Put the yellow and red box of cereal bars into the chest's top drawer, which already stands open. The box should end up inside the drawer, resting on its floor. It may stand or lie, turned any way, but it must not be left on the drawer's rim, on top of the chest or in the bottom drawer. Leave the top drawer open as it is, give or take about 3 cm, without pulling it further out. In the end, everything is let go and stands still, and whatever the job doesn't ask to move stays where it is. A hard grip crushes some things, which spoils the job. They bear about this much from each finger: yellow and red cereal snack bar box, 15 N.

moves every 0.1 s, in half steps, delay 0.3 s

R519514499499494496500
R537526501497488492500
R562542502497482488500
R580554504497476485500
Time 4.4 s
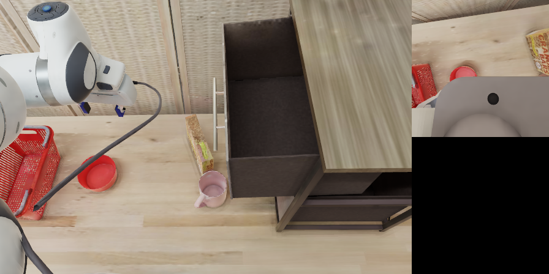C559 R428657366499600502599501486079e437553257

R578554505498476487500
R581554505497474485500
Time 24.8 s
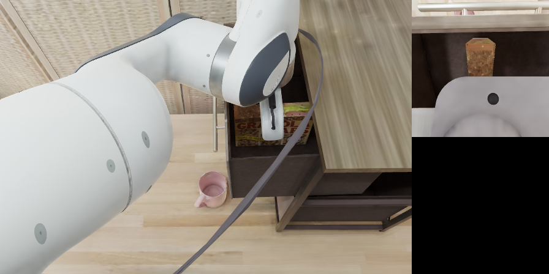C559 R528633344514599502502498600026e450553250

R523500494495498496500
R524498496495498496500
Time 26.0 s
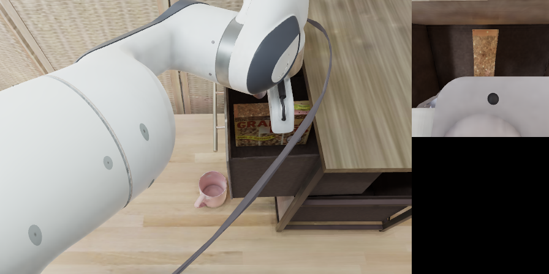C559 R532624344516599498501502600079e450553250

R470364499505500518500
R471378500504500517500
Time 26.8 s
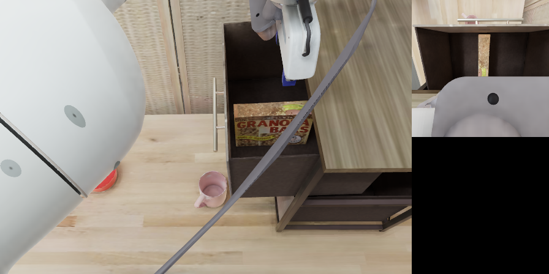C559 R529592343508600500501500600079e450553251

R492500506
R494498502
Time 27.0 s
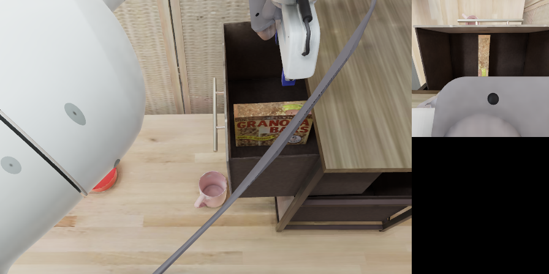C559 R528593343507600500501500600079e450553251

hold
hold
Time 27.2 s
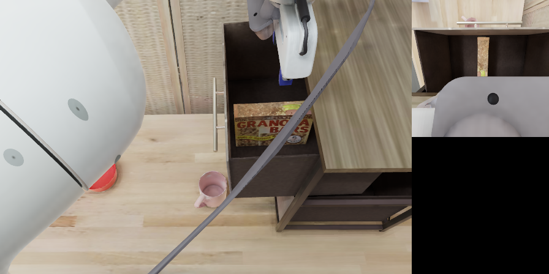C559 R527593344506600500501500600079e450553252

hold
hold
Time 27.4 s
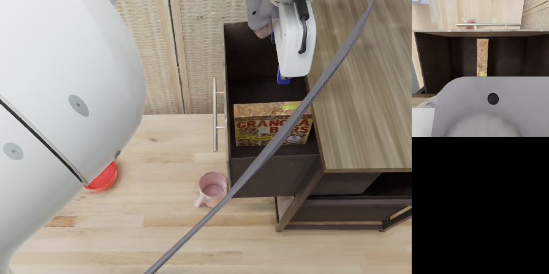C559 R527593344505600500501500600079e450553252

hold
hold
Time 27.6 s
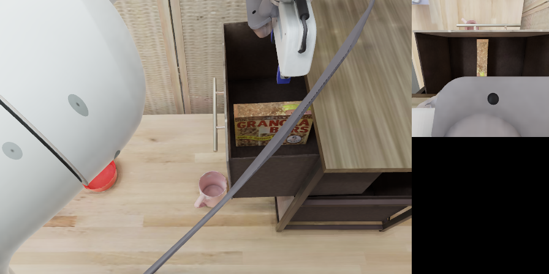C559 R527593344505600500501500600079e450553252

hold
hold
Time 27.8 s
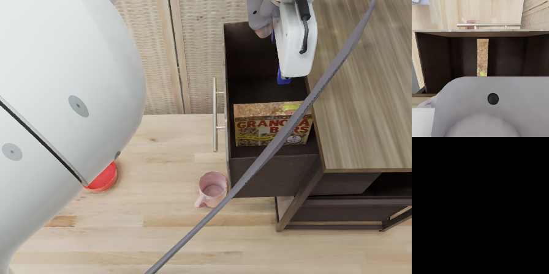C559 R527593344505600500501500600079e450553252

hold
hold
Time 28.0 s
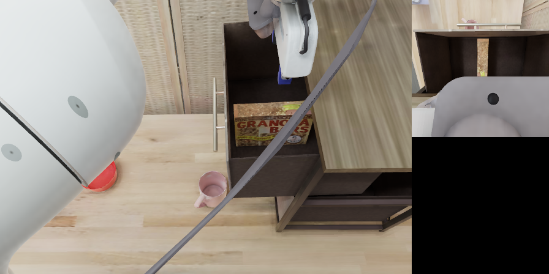C559 R527593344505600500501500600079e450553252

hold
hold
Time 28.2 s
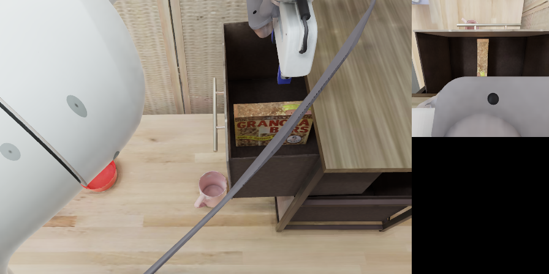C559 R527592344505600500501500600079e450553252

hold
hold
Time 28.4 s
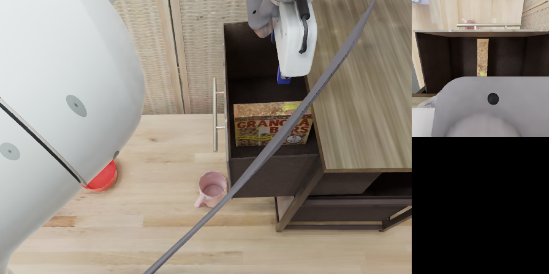C559 R527592344505600500501500600079e450553252

hold
hold
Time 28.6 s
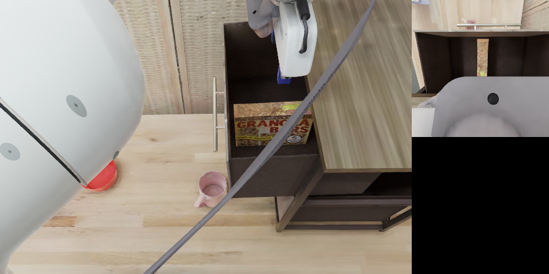C559 R527592344505600500501500600079e450553252

hold
hold
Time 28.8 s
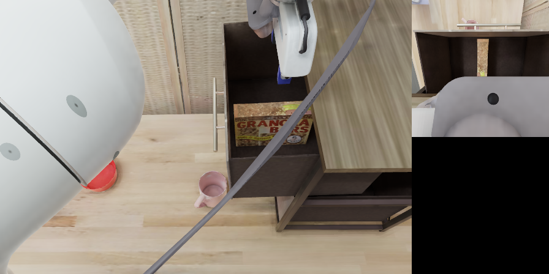C559 R527593344505600500501500600079e450553252

hold
hold
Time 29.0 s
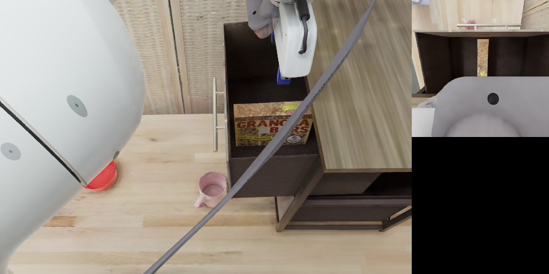C559 R527593344505600500501500600079e450553252

hold
hold
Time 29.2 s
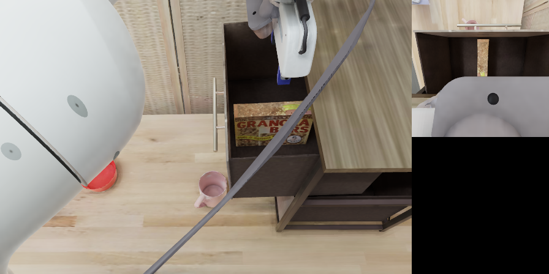C559 R527593344505600500501500600079e450553252

done
